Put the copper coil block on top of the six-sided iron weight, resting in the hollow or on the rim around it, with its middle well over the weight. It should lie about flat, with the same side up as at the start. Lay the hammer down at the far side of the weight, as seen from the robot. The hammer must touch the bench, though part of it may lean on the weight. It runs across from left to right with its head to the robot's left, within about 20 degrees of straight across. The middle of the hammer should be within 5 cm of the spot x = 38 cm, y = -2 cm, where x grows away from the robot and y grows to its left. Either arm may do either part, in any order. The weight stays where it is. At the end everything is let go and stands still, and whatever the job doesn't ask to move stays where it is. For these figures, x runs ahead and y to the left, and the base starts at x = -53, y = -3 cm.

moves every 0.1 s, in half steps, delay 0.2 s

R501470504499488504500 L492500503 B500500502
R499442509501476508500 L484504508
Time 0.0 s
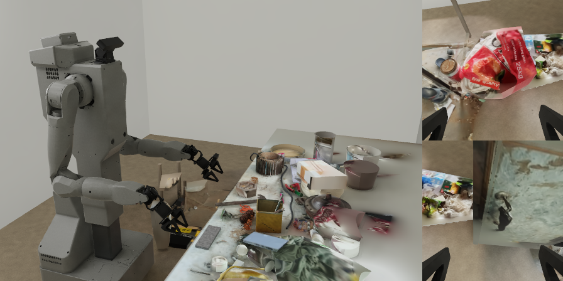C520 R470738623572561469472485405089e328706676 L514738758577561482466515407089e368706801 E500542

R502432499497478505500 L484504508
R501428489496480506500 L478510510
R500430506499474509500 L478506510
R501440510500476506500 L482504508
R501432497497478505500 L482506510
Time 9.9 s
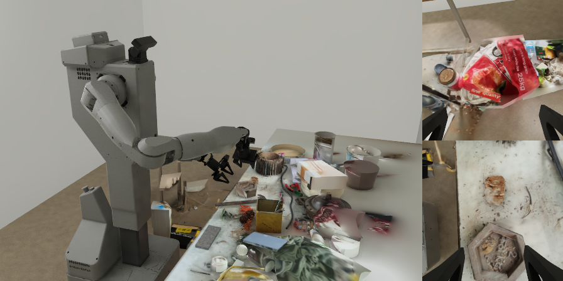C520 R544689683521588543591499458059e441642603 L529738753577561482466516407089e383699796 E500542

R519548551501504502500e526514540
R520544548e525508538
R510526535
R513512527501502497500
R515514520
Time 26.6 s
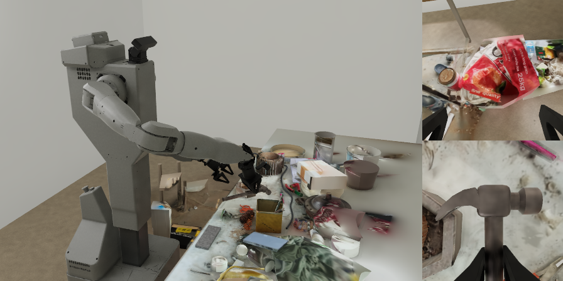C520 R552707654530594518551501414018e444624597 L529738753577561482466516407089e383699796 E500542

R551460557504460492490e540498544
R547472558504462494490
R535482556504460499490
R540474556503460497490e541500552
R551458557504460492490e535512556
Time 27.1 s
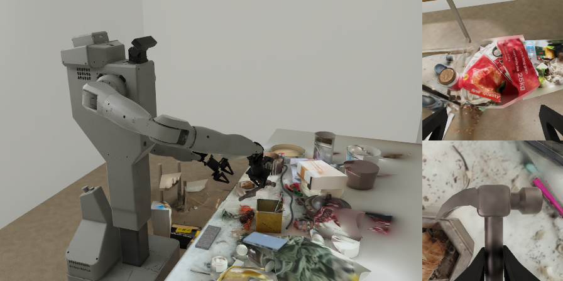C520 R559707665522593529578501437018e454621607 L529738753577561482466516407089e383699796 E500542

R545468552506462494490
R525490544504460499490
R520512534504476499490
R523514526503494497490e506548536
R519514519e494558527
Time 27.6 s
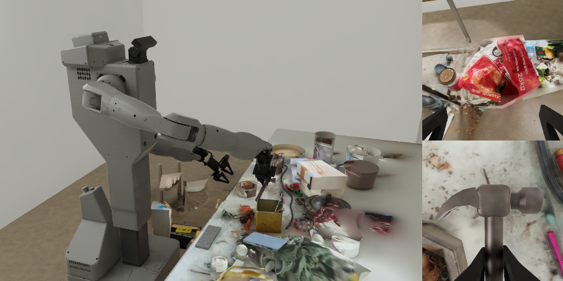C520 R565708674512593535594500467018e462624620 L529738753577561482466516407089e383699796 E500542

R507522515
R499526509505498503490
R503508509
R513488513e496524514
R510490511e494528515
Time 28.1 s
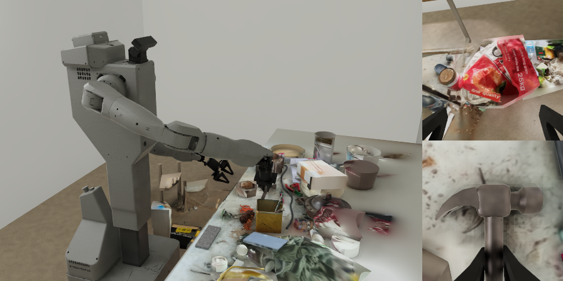C520 R567717676512593535595500468018e462634626 L529738753577561482466516407089e383699796 E500542

R502500512
R500502506
R502504506
R502500506
R499498504e496512506
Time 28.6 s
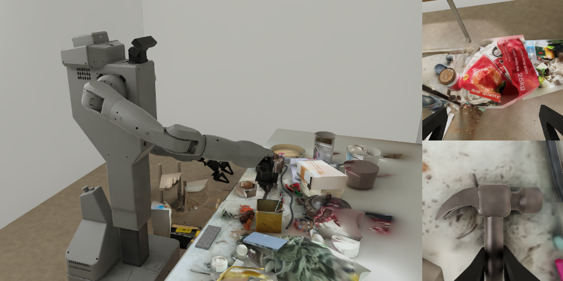C520 R569717677513592536595499469018e462638628 L529738753577561482466516407089e383699796 E500542

R497498505e495512504
R496500506
hold
hold
hold
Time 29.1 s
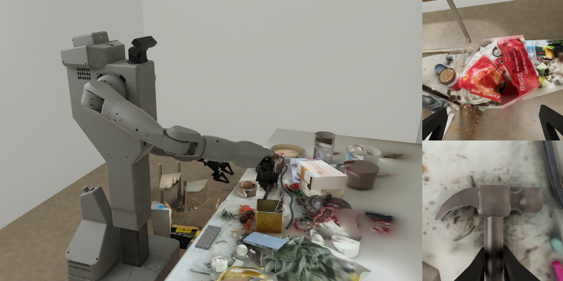C520 R570717677513592536595498469018e462639629 L529738753577561482466516407089e383699796 E500542

hold
R498498501500500500523
R500498500500500500523
R499498503500500500520
R502496499
R503494497
R503496497
R503494497
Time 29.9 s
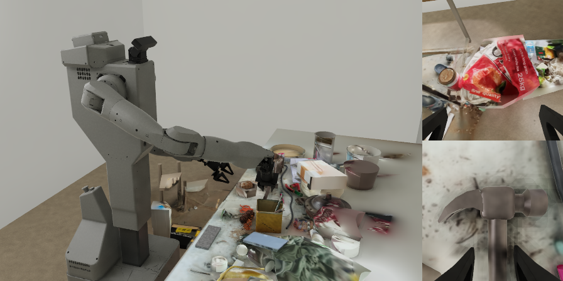C520 R569718678513592537595499469039e461639629 L529738753577561482466516407089e383699796 E500542

R502456499
R500416500
R496392489
R494382477
R477396461
R459412454
R449420449e454474425
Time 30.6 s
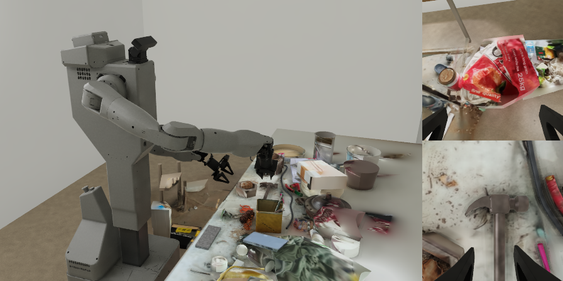C520 R567699678513592537595498470039e459632620 L529738753577561482466516407089e383699796 E500542

R447424448e453478429
R470454466
R488488483
hold
R498502507
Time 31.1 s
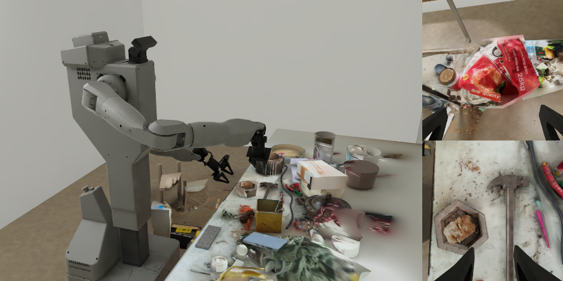C520 R557682668513592537595498469039e451625605 L529738753577561482466516407089e383699796 E500542

hold
hold
hold
hold
hold
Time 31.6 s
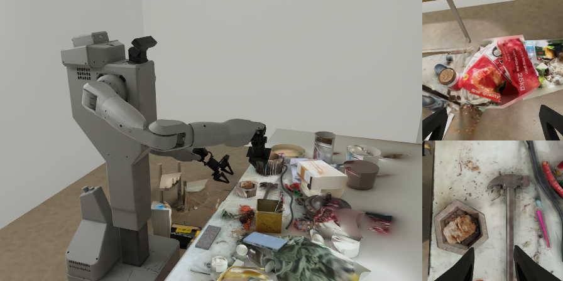C520 R557682669513592537595499469039e451625605 L529738753577561482466516407089e383699796 E500542

hold
hold
hold
hold
hold
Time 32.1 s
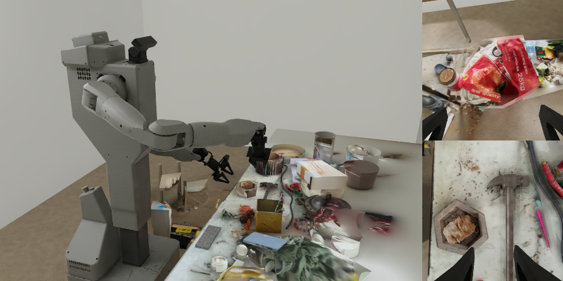C520 R557683669513592537595499469039e451625605 L529738753577561482466516407089e383699796 E500542

hold
hold
hold
hold
hold
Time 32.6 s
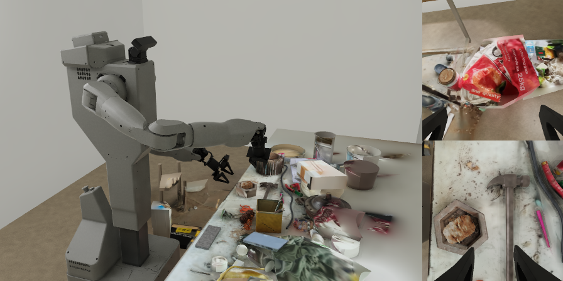C520 R557683669513592537595499469039e451625605 L529738753577561482466516407089e383699796 E500542

done
